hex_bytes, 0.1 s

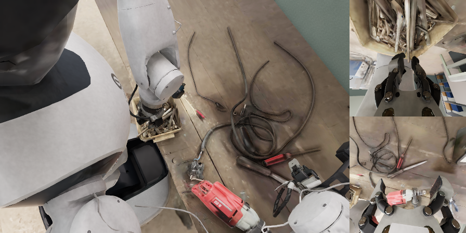R 334 555 30, 44 82 36, 65 -1 -76, 120. L -81 689 217, -18 97 -17, 69 0 -73, 16. Camera 775, 0 94 33, 100 0 0

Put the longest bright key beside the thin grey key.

8008008008008008000007FB80481D800800800DD9
